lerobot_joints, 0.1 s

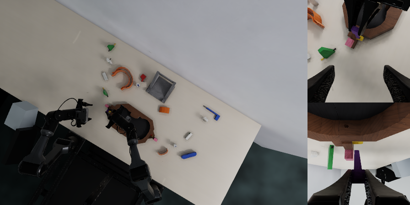R joints 47 128 -84 90 30 66, 293 191 85, 7 84 -53, -100 8 0, 19. L joints 18 70 -38 -33 55 105, 238 276 148, 35 -35 -87, -90 -39 -21, 80. Camera 399 -84 1314, 7 5 -100, 50 -86 -1
{"right_j1.pos": 47.2, "right_j2.pos": 128.4, "right_j3.pos": -84.1, "right_j4.pos": 90.3, "right_j5.pos": 30.0, "right_j6.pos": 66.1, "right_grip.pos": 19, "left_j1.pos": 18.1, "left_j2.pos": 69.8, "left_j3.pos": -37.6, "left_j4.pos": -33.2, "left_j5.pos": 54.7, "left_j6.pos": 105.4, "left_grip.pos": 80}

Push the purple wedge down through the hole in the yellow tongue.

{"right_j1.pos": 47.0, "right_j2.pos": 128.3, "right_j3.pos": -83.8, "right_j4.pos": 90.4, "right_j5.pos": 30.4, "right_j6.pos": 65.3, "right_grip.pos": 0, "left_j1.pos": 18.1, "left_j2.pos": 69.8, "left_j3.pos": -37.6, "left_j4.pos": -33.2, "left_j5.pos": 54.7, "left_j6.pos": 105.4, "left_grip.pos": 80}
